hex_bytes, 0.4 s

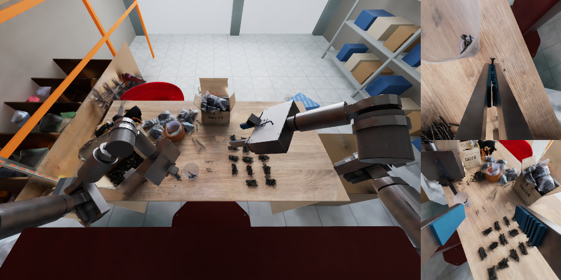R 95 390 270, -58 74 33, 50 0 87, 73. L -144 587 193, 29 95 -15, -44 -1 -90, 1. Base. Head 0 57. Camera 634, 0 84 54, 100 0 0

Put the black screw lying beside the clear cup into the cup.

8008008008008008000007FD8007B7800800800FFF800800800800800
